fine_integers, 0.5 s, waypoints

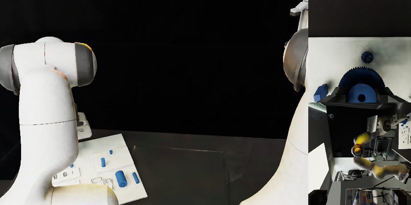R 401 -310 615, -40 91 -10, 4 -10 -99, 78. L 533 419 61, 1 -1 -100, 37 -93 1, 33. Camera -387 31 880, 84 3 -54, 4 -100 0
40130,-31029,61518,-16497,-3462,3154,7800,53286,41942,6125,30800,5856,70,3255

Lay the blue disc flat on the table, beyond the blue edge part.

40141,-31031,61528,-16502,-3463,3148,7800,52496,24704,10514,31083,4558,-11,2222
